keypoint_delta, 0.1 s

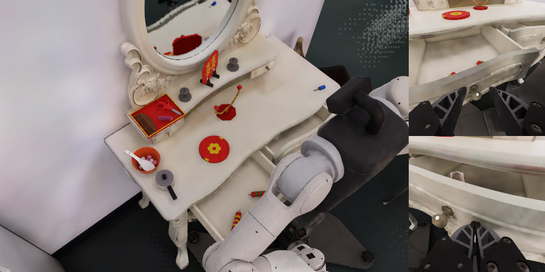R 504 1299 786, -73 54 43, 51 0 86, 0. L 248 1238 382, -26 61 75, 94 0 33, 39. Camera 1357, 0 85 52, 100 0 0

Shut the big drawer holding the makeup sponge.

R489498514500499501500499501 L500500500504500501496500498
